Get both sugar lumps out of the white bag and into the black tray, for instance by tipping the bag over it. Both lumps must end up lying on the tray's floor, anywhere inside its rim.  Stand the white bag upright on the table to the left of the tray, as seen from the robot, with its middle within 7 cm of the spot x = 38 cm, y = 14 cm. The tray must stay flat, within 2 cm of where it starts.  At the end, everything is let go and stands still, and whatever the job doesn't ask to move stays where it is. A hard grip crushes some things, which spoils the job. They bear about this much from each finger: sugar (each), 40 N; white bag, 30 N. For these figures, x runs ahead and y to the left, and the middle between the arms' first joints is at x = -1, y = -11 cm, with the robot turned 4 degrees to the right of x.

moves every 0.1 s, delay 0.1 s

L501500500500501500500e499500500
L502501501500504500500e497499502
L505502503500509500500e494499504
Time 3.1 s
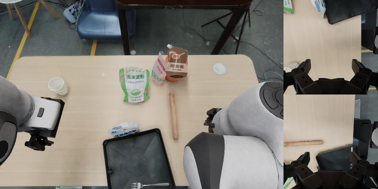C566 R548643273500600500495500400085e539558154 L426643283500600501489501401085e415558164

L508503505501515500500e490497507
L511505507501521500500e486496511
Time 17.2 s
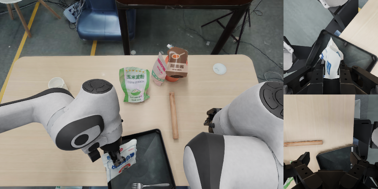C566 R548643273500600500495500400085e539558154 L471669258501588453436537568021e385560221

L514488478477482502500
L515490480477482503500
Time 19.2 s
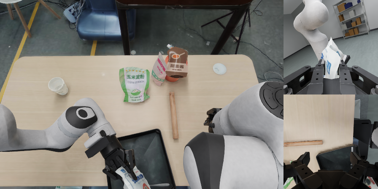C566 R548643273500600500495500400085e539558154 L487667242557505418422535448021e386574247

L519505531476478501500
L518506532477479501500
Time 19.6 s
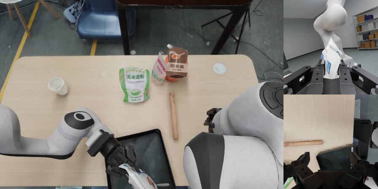C566 R548643273500600500495500400085e539558154 L490670246571489430433519429021e380583253

L513510536478480502500e477535512
L511509535481482502500e479532509
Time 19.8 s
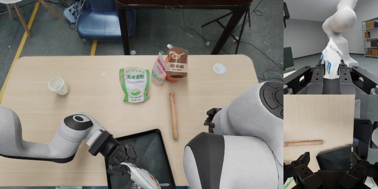C566 R548643273500600500495500400085e539558154 L492671249577483438439509422021e378587255

L510508532484484501500
L507504527489487500500
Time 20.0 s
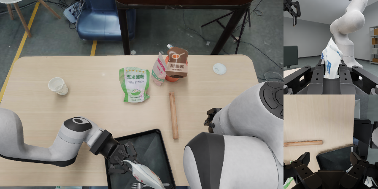C566 R548643273500600500495500400085e539558154 L493673252581478445444501417021e375591257

L505503526491488500500
L504502525492489501500
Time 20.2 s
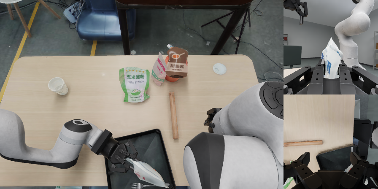C566 R548643273500600500495500400085e539558154 L494674253583475450447496415021e374595258

L503503526492489501500
L502504526492488501500
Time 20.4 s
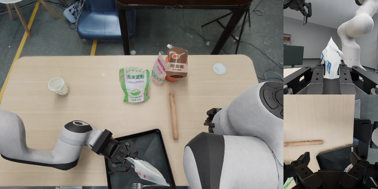C566 R548643273500600500495500400085e539558154 L494675255584473454450491414021e373597258

L501505526491488501500
L501504524493489501500
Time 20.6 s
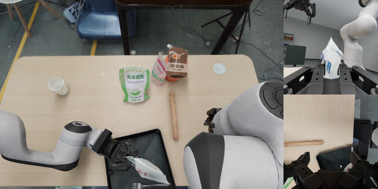C566 R548643273500600500495500400085e539558154 L494676256586472457453488413021e372598258

L500502521495491501500
L500500519497492501500
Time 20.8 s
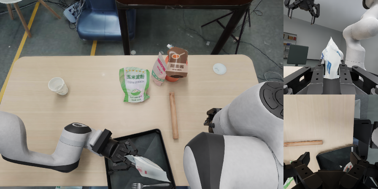C566 R548643273500600500495500400085e539558154 L495676257587471460454485412021e372599259

L500499518498493501500
L499498518499494501500
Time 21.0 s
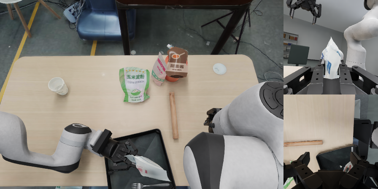C566 R548643273500600500495500400085e539558154 L495677257587470461455484412021e371600259

L499498517500494501500
L498498515500495501500
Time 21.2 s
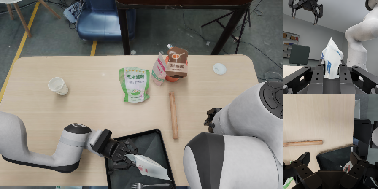C566 R548643273500600500495500400085e539558154 L495677259588470462457483411021e371600258

L499498510501497500500
L500498505
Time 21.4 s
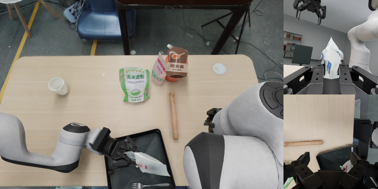C566 R548643273500600500495500400085e539558154 L494677261589471465459483410021e370600258

L502498501
L502499499
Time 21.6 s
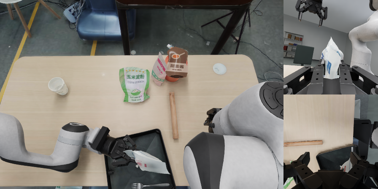C566 R548643273500600500495500400085e539558154 L494676262589471466460483410021e370599257

L502500498
L501501498
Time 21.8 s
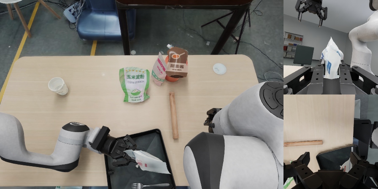C566 R548643273500600500495500400085e539558154 L494676262589471466460484410021e370599257

L500501498
L500501498
L500501498
L500501498
L500501498
L500501498
L491494501505502506500
L482487505509505513500
L471481508514507519500
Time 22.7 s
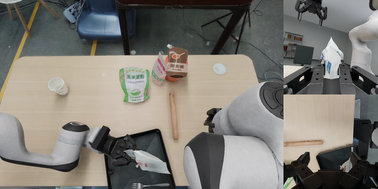C566 R548643273500600500495500400085e539558154 L494676263589472465460485410021e370598257

L462478509517509524500
L455480506518510527500
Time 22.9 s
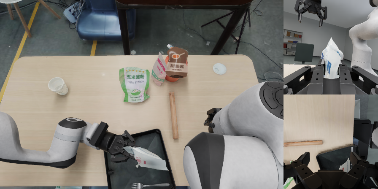C566 R548643273500600500495500400085e539558154 L492672266590479462459488409021e372591253

L451483502517511528500
L449488500516512528500
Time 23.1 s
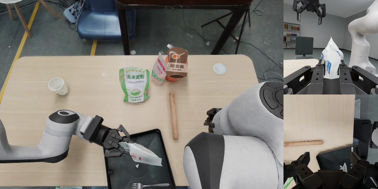C566 R548643273500600500495500400085e539558154 L487669269591492459458492410021e376579245

L448491500516512528500e573431437
L448494501516511528500
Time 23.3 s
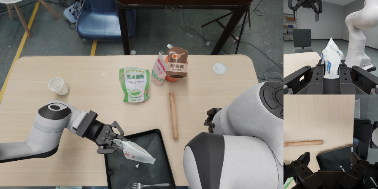C566 R548643273500600500495500400085e539558154 L481666270589506455455495411021e383569237

L447495505515510528500
L447498508515510529500
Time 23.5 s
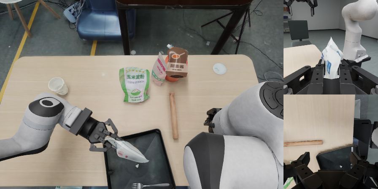C566 R548643273500600500495500400085e539558154 L475664271586519452452497412021e392561230

L446500509516511529500
L446503510517511530500
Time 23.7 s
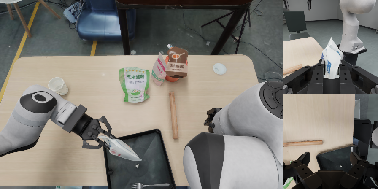C566 R548643273500600500495500400085e539558154 L468663273580534451449498414021e408555223

L447505511518511530500e629503466
L448505512518511529500
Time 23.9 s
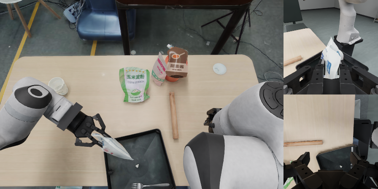C566 R548643273500600500495500400085e539558154 L461664275573548451445498416021e423553219

L449504513518511528500
L450504512517511527500
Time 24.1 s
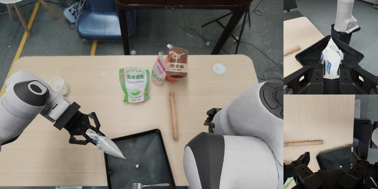C566 R548643273500600500495500400085e539558154 L455666277564561453442498418021e435554215

L451503512517511526500
L452506513517510526500
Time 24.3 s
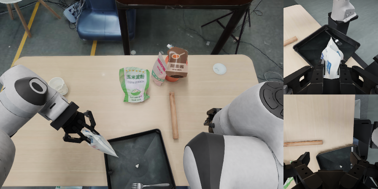C566 R548643273500600500495500400085e539558154 L451667279557568455440498420021e442556213

L453509514518510526500
L455513513518510526500
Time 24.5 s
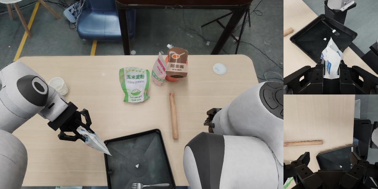C566 R548643273500600500495500400085e539558154 L445668281548577459437497422021e449558210

L456515510518510527500
L457518508518510527500
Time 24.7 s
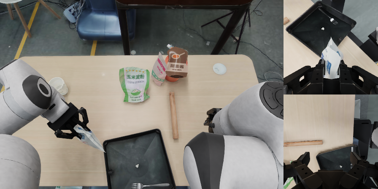C566 R548643273500600500495500400085e539558154 L440671284535587465434497425021e456560207

L458519507518510527500
L461521507518510527500
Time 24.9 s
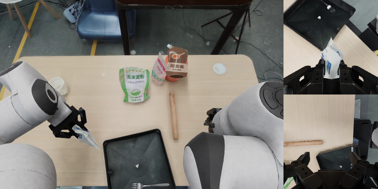C566 R548643273500600500495500400085e539558154 L436674285527592470432496427021e460562204

L464523507518510527500
L469526507518510526500
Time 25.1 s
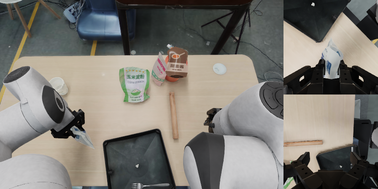C566 R548643273500600500495500400085e539558154 L432678286515596476429493430021e464565201

L473525506517509524500
L477518505514507520500
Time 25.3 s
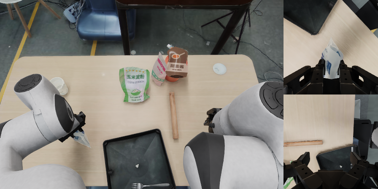C566 R548643273500600500495500400085e539558154 L429683286503598483427491432021e468568197

L481513505510504514500
L484509506507503509500
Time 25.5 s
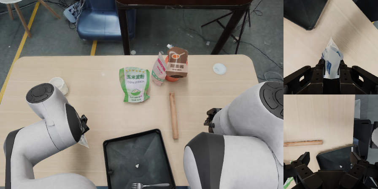C566 R548643273500600500495500400085e539558154 L428687286494599488426488434021e472571195

L487508507506502506500
L488506507504501504500
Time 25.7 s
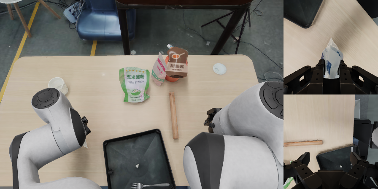C566 R548643273500600500495500400085e539558154 L427690286491599491426487435021e474573194

L489505507504501504500
L489505508503501503500
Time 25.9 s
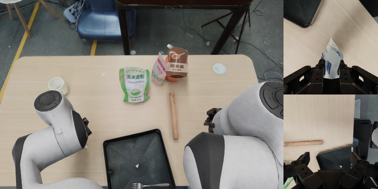C566 R548643273500600500495500400085e539558154 L427691285490599491426486435021e474573194

L489505509503501503500
L490505509503501502500
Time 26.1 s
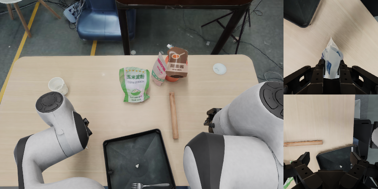C566 R548643273500600500495500400085e539558154 L427692285489599491426486435021e474574194

L490504509503501502500
L491503508
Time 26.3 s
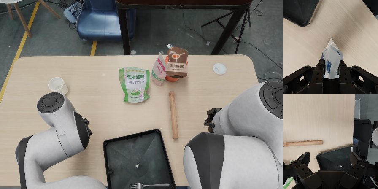C566 R548643273500600500495500400085e539558154 L426693286489599492426486435021e475574195

L492501507
L492501506
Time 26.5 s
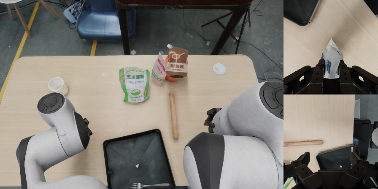C566 R548643273500600500495500400085e539558154 L426693286488599492426486435021e475574195

L492501506
L492501506
L493501506
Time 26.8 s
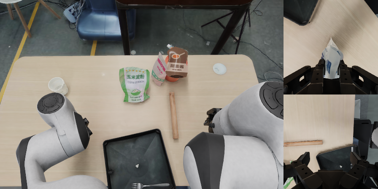C566 R548643273500600500495500400085e539558154 L426693286488599493426486435021e475574195

L494500504
L497500502
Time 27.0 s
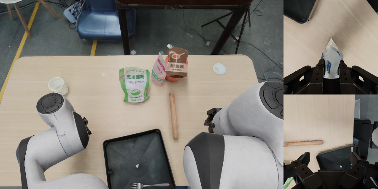C566 R548643273500600500495500400085e539558154 L425693287488599493425486435021e475574196

hold
hold
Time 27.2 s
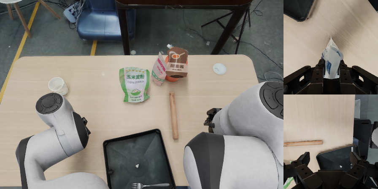C566 R548643273500600500495500400085e539558154 L424694287487599494425486435021e475574197

hold
L501499500500500500534
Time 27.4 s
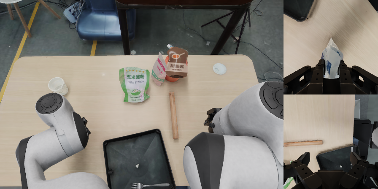C566 R548643273500600500495500400085e539558154 L424694287487599494425486435021e475574197

L501499500500500500534
L501499500500500500531
